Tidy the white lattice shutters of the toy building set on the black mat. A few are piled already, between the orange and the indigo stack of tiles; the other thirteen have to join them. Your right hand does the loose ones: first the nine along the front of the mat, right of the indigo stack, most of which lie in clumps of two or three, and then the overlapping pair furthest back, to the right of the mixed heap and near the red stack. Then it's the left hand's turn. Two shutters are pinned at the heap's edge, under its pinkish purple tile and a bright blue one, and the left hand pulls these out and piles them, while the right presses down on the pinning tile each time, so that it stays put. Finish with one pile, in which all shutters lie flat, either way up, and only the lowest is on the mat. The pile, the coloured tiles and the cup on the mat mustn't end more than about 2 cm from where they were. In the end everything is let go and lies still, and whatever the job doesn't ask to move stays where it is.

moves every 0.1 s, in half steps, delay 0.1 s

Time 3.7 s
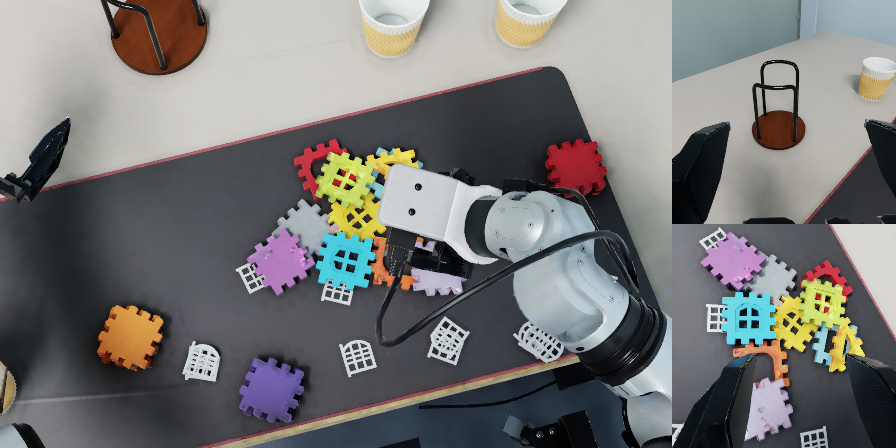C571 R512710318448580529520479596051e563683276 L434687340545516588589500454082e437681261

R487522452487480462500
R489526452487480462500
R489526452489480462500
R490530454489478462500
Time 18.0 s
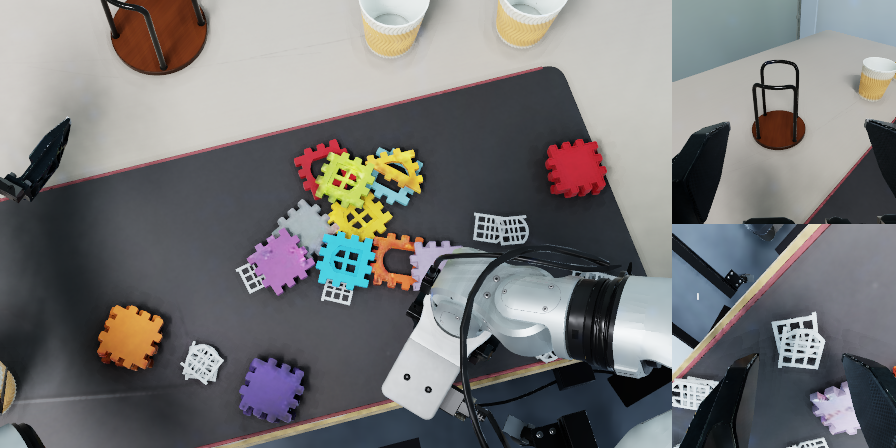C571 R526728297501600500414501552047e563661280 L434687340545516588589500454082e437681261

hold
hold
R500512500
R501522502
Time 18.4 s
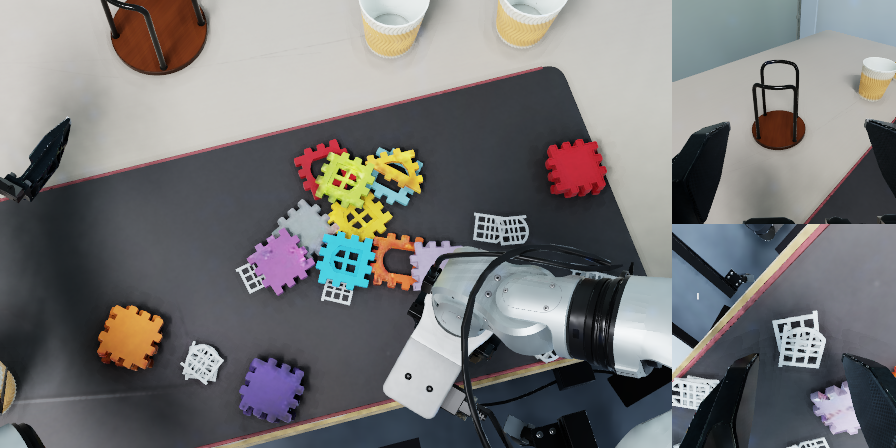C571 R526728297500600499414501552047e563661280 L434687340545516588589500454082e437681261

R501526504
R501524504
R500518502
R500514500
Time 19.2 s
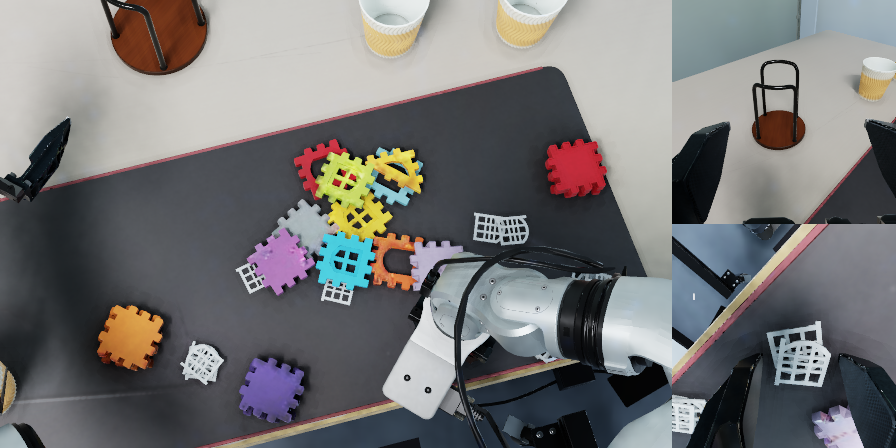C571 R526733298500600500414500551042e562664281 L434687340545516588589500454082e437681261

R503504497499500498492
R503504495499500498492
R503504495497500497492
R505504495497502497492
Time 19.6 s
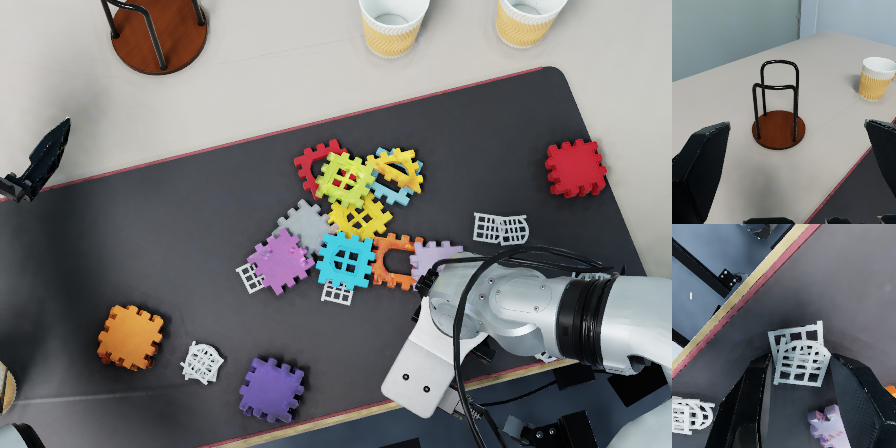C571 R525733298499600501414499551031e562664281 L434687340545516588589500454082e437681261

R503504495497502497492
R504504493497502497492
R504504493497500497495
R504504493496500499495
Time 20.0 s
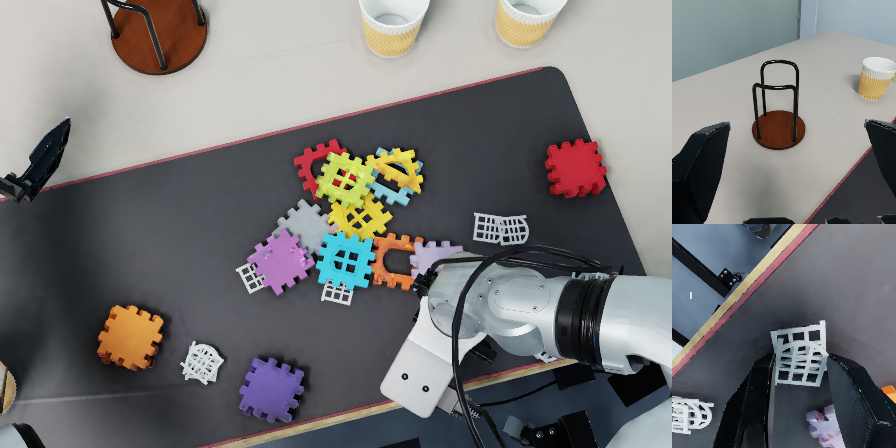C571 R525733298499600501414499551028e562664281 L434687340545516588589500454082e437681261

R506496493496500499506
R506488493
R501466494
R494446499
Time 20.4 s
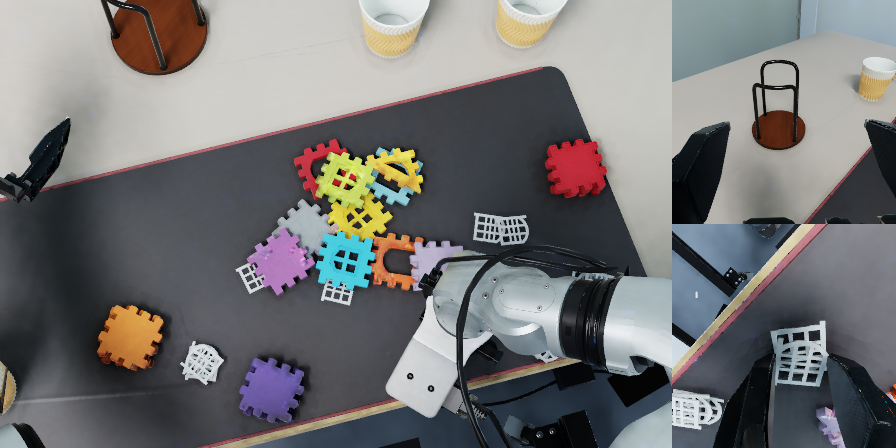C571 R527732298502600500414501552028e562663281 L434687340545516588589500454082e437681261

R490458498
R491480496
R492492498
R492492500
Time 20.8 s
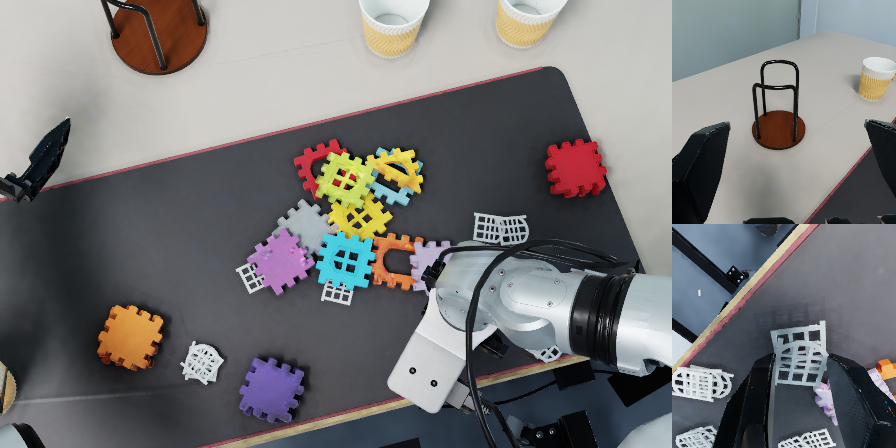C571 R527727298502600500414502552028e563661280 L434687340545516588589500454082e437681261

R492494500
R494494501
R494496501
R496496501
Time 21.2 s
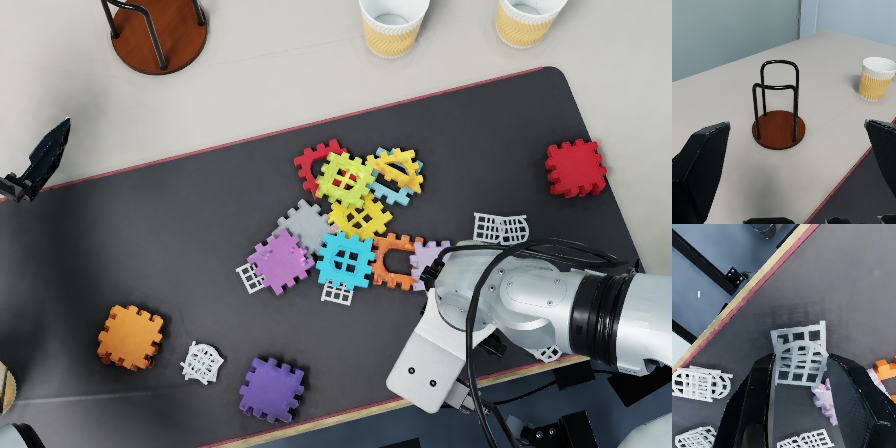C571 R527726298501600500414501551028e563661280 L434687340545516588589500454082e437681261

hold
hold
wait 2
R480496497
R460492496500496500500
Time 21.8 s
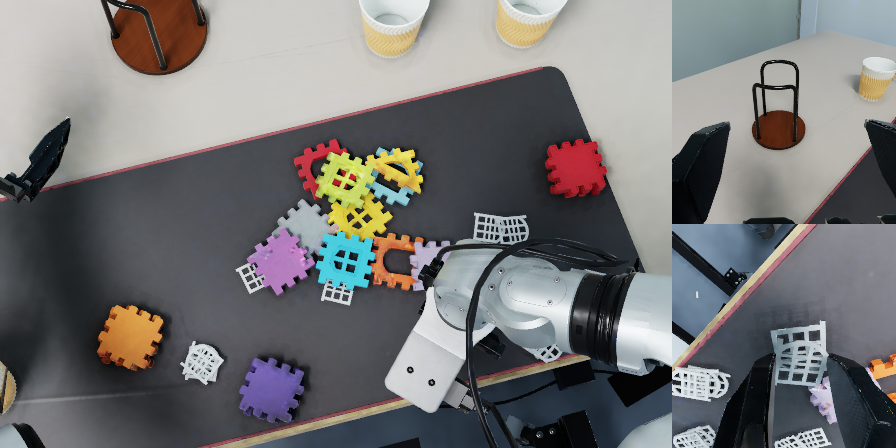C571 R526726298501600500414501551028e562660280 L434687340545516588589500454082e437681261

R438488493500494498500
R430488493500492498500
R429488495502494500500
R431490498502496500500
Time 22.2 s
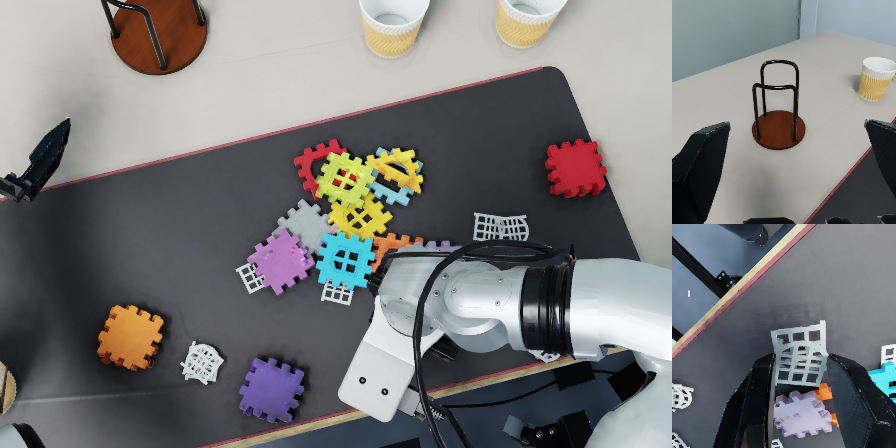C571 R514724296501600499410501545028e554661285 L434687340545516588589500454082e437681261

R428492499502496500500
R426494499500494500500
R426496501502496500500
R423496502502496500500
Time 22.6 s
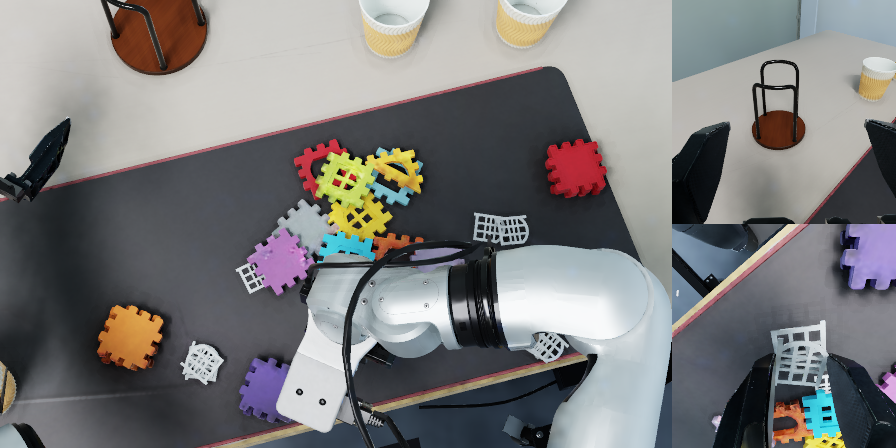C571 R500724294500600499408501539028e543662289 L434687340545516588589500454082e437681261

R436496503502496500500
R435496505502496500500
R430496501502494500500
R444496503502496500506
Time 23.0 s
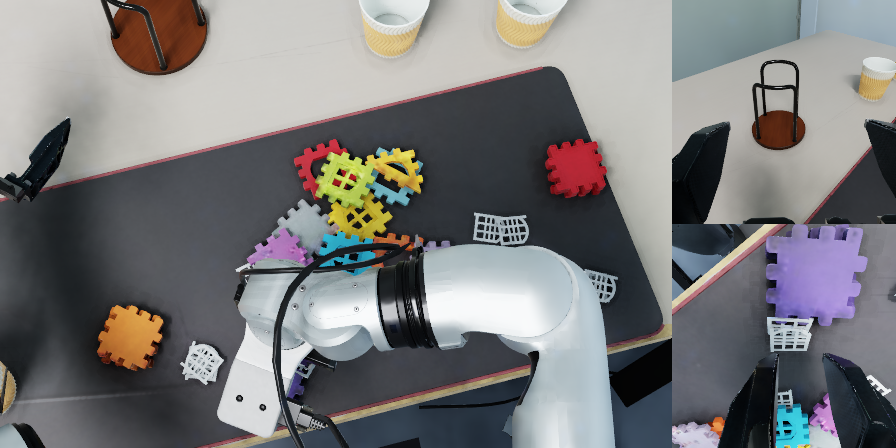C571 R486724293501600499406501533024e530664290 L434687340545516588589500454082e437681261

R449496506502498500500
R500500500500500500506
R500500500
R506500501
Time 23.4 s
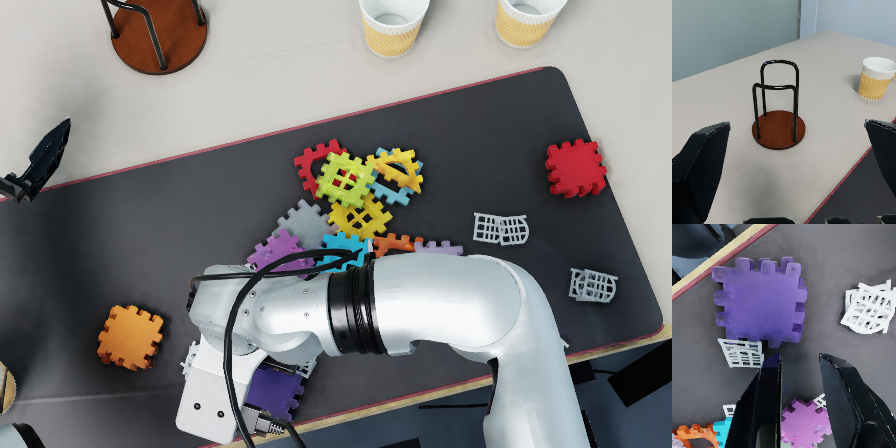C571 R482723293501600499405501532020e524665289 L434687340545516588589500454082e437681261

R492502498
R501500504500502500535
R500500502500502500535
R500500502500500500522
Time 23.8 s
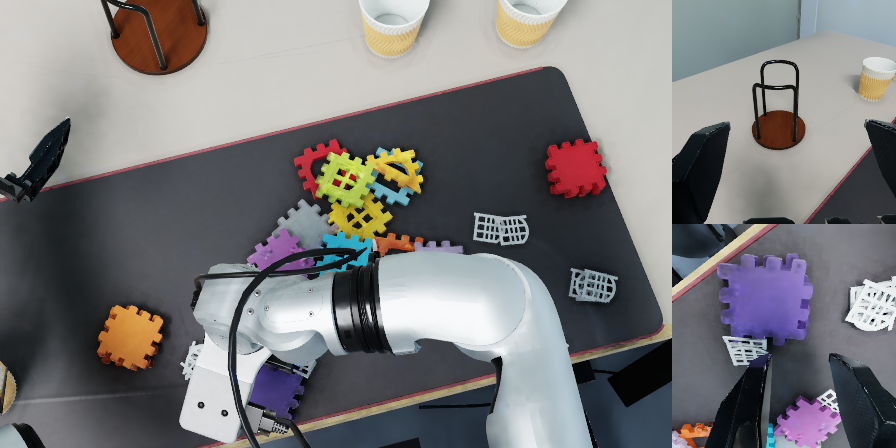C571 R481724292501600499405501532050e525665289 L434687340545516588589500454082e437681261

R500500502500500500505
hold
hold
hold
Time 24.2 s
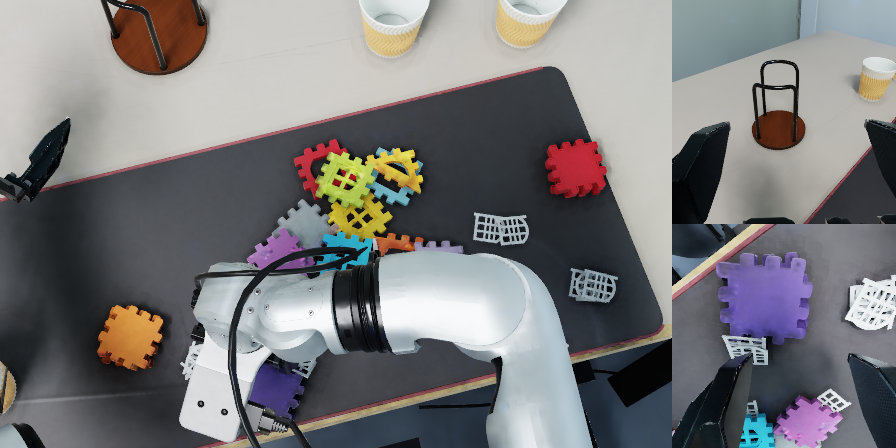C571 R481723293501600499405501532054e525665289 L434687340545516588589500454082e437681261

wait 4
R511502505488504505495
R521502507477506511495
R527500509468508513492
R523496506466504514494
R523496506463504516500
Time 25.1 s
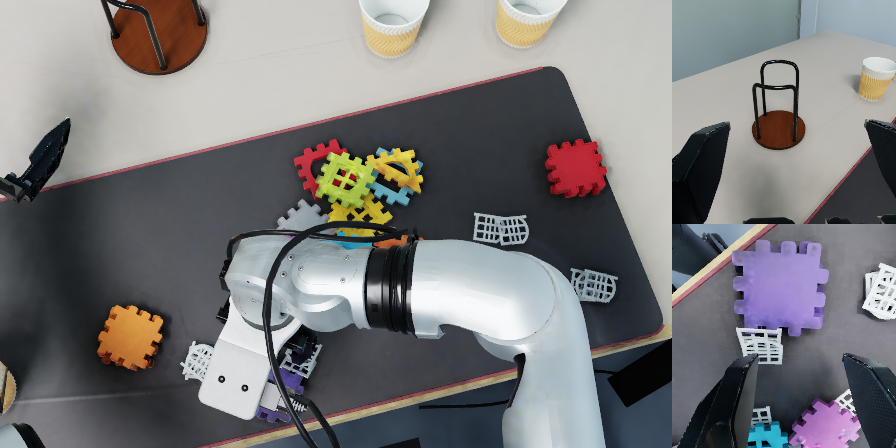C571 R486724294494598483407501536045e531668290 L434687340545516588589500454082e437681261

R521496505465504516500
R512494503477504511500
R510496502479502509500
R512500501479504509500
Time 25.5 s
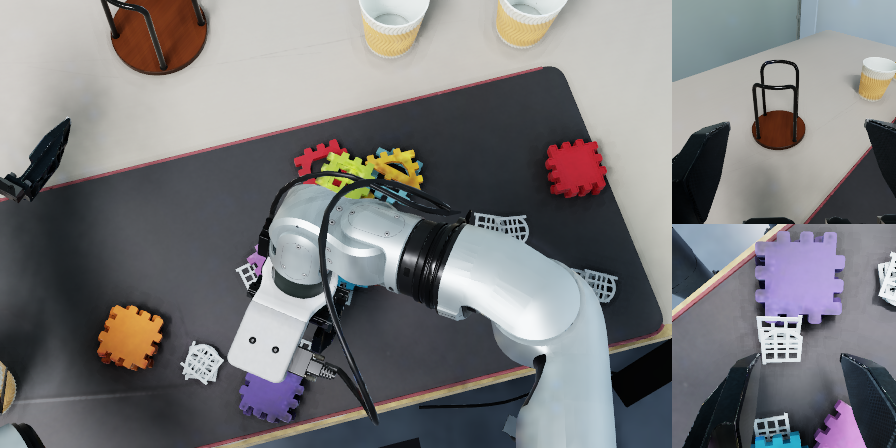C571 R489725295487594468408501538045e535671290 L434687340545516588589500454082e437681261

R514504501479504511500e504504499
R508500500484502508500e500496500
R510504500486502505500
R508506500488504505500
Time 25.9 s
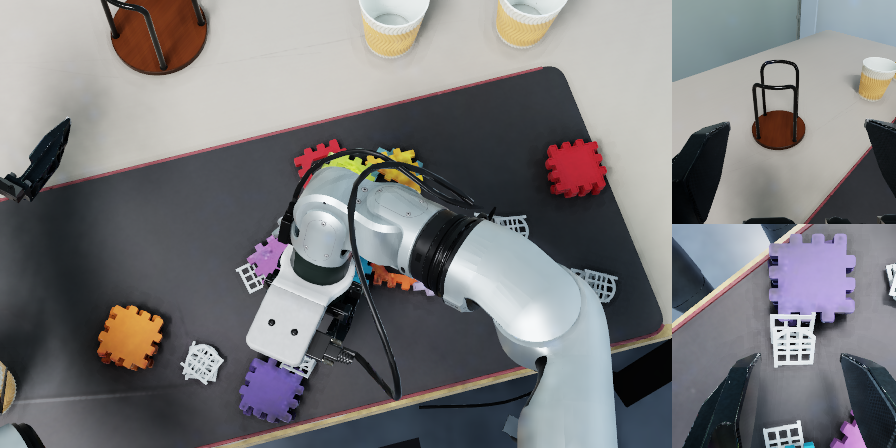C571 R491726295482589458409500540045e535672289 L434687340545516588589500454082e437681261

R509508498486502505500
R507506498491502504500
hold
hold
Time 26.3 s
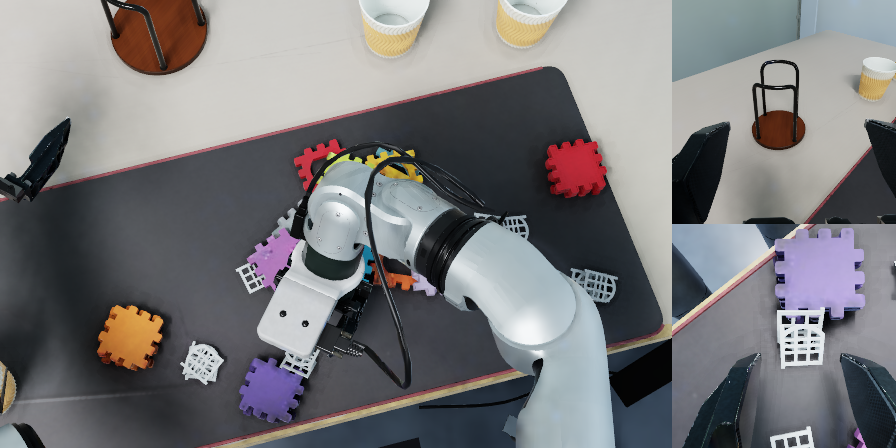C571 R493727295480587454409501541045e535674289 L434687340545516588589500454082e437681261

hold
hold
hold
hold
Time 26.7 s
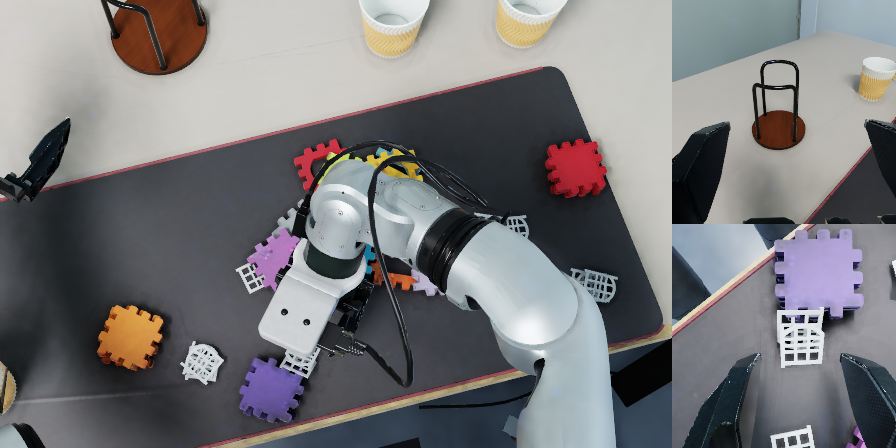C571 R493727295479586454409501542045e535674289 L434687340545516588589500454082e437681261

hold
hold
R497510495500496498495
R492520490498494500495
R493524488
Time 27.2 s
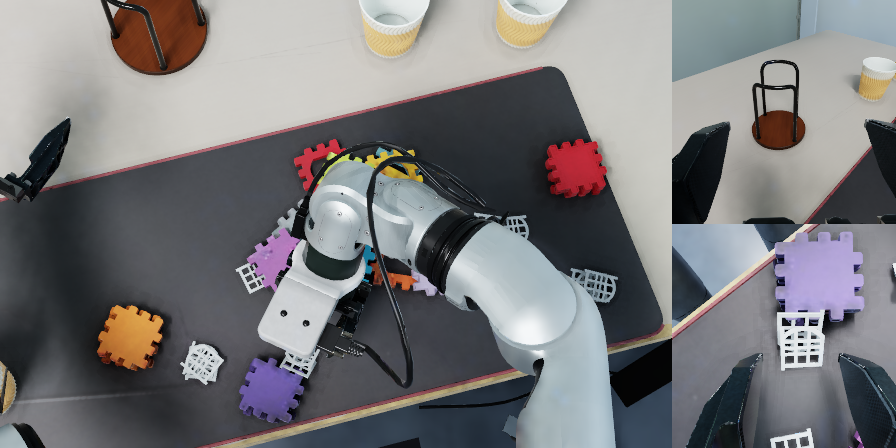C571 R491728294480585452408501540041e535674289 L434687340545516588589500454082e437681261

R496524491
R499520494
R499518494
R501512496503498497495
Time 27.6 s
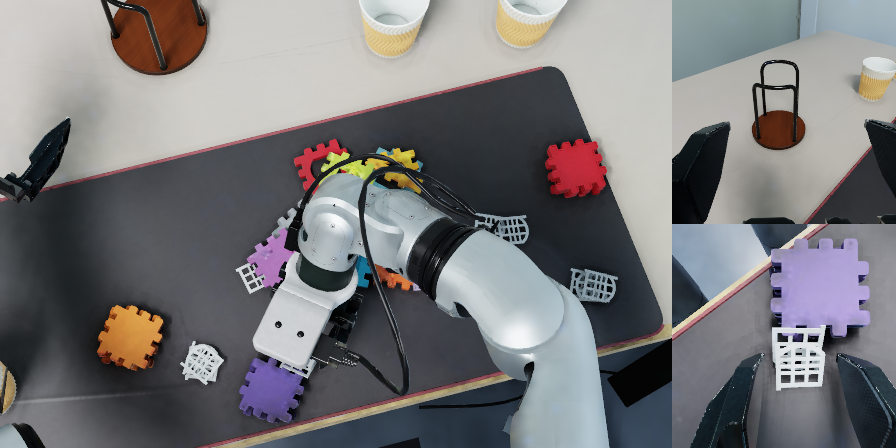C571 R491730293479585452408500540040e534676289 L434687340545516588589500454082e437681261

R500508498503498497495e496494501
R500506498502498499492
R498502500500500500492
R498500500500500500492
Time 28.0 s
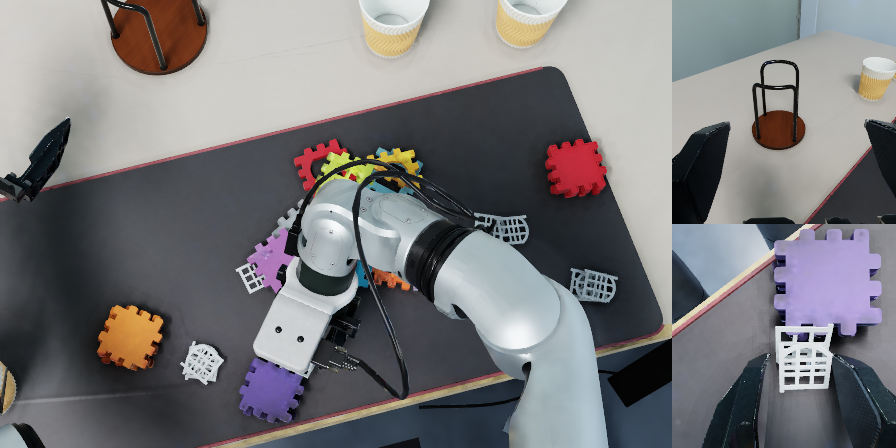C571 R491732292481586452408501540031e533676289 L434687340545516588589500454082e437681261

R498498500500500500492
R498498500500498500492
R500500502500500500492
R500500502500500500495
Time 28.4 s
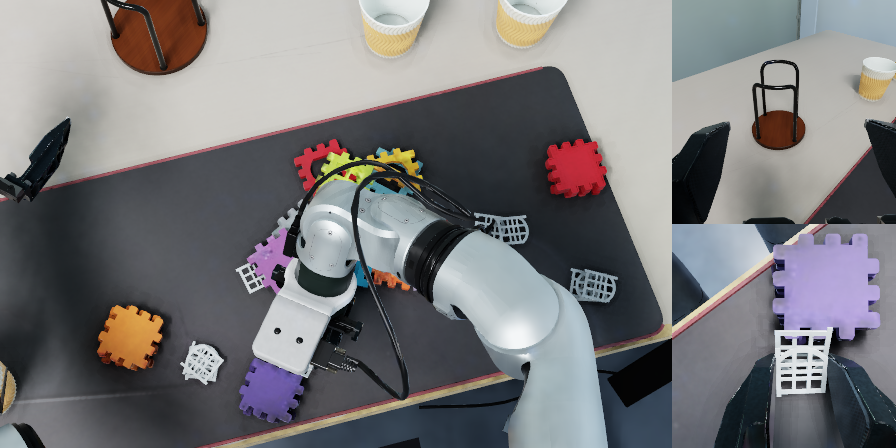C571 R491732292481586452408501539027e533676289 L434687340545516588589500454082e437681261

R500500500500500500495
R503492505500500500506
R504486507
R502462507
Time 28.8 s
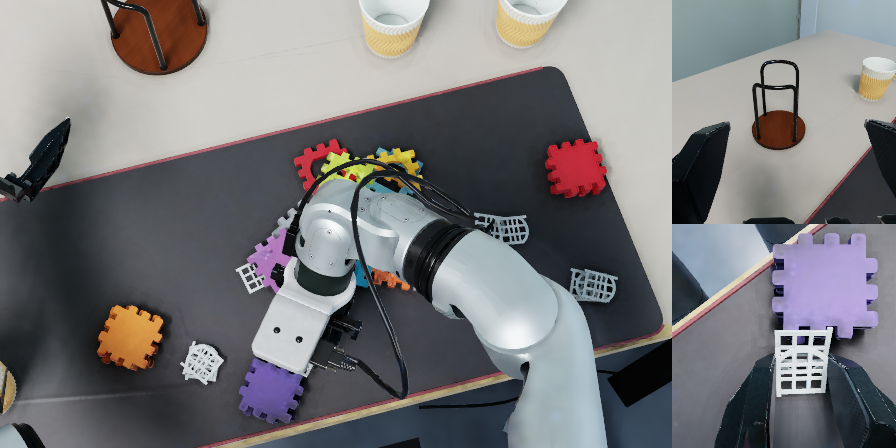C571 R491731293481586452408501539027e533675289 L434687340545516588589500454082e437681261

R501444504
R498456500
R495482495
R497496497
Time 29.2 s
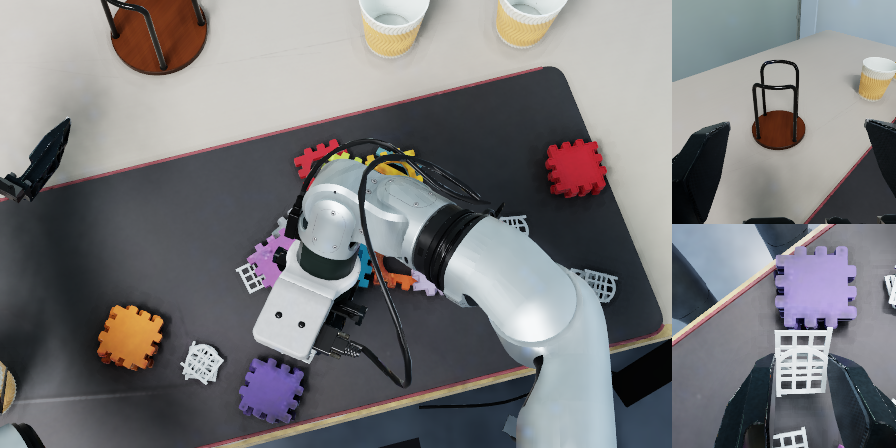C571 R492724294481586453408501539027e535671289 L434687340545516588589500454082e437681261

R498498500
hold
hold
hold
hold
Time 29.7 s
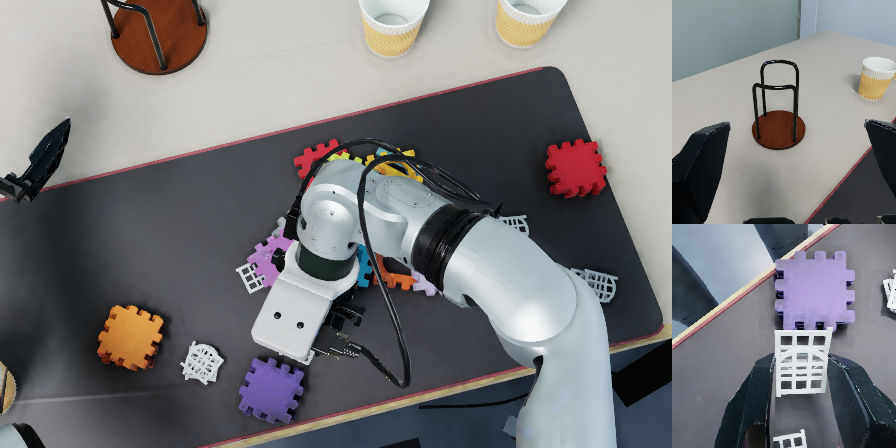C571 R491724294481586453408501539027e535671289 L434687340545516588589500454082e437681261

hold
hold
R482500498511498497500
R464500495521498491500
R447502497534494486500
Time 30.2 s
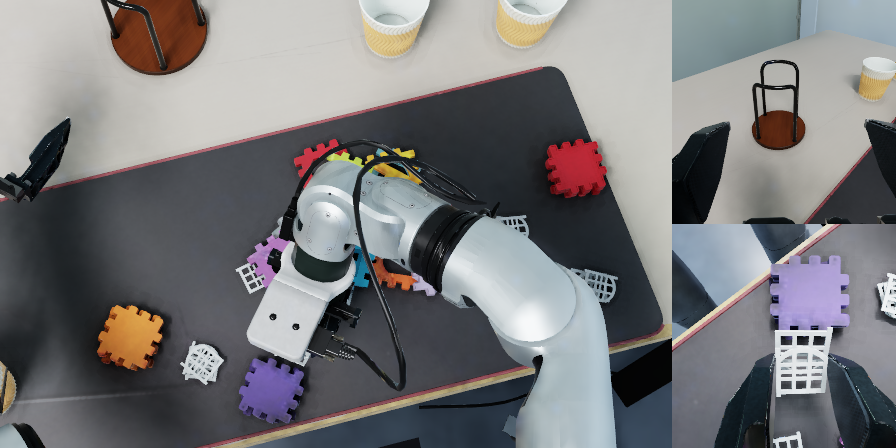C571 R488723293481588456408500539027e532669289 L434687340545516588589500454082e437681261

R441504498542496481500
R440504500544496482500
R444506503544498482500
R466506506530500489500
